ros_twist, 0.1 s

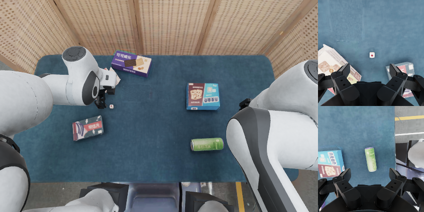R 321 -253 312, -3 -2 -100, -100 0 3, 85. L 471 282 118, 0 0 -100, -100 -8 0, 85. Camera 166 0 866, 36 3 -93, 10 -100 0

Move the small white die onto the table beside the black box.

right_twist: {linear: {x: 0.000, y: 0.000, z: 0.000}, angular: {x: 0.00, y: 0.00, z: 0.00}}
right_gripper: {position: 0.085}
left_twist: {linear: {x: 0.000, y: 0.000, z: 0.000}, angular: {x: 0.00, y: 0.00, z: 0.00}}
left_gripper: {position: 0.085}
